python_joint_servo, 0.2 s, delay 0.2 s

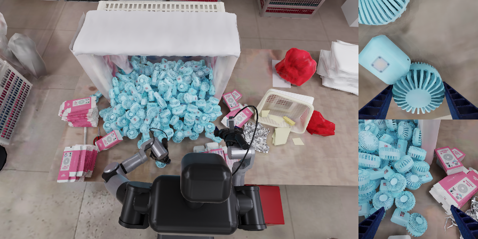R joints -11 -7 -7 -137 -13 88 -94, 439 -226 263, 79 10 -60, 14 -99 1, 103. L joints -28 42 -46 -105 45 88 56, 257 178 27, -4 -3 -100, -32 -95 4, 78. Camera -8 58 1348, 41 0 -91, 2 -100 1
right.servo_j([-0.192, -0.114, -0.130, -2.393, -0.230, 1.532, -1.637])
right.gripper.move(0.103)
left.servo_j([-0.493, 0.734, -0.804, -1.830, 0.783, 1.529, 0.970])
left.gripper.move(0.078)

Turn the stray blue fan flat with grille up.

left.servo_j([-0.493, 0.732, -0.804, -1.829, 0.783, 1.529, 0.969])
left.gripper.move(0.030)
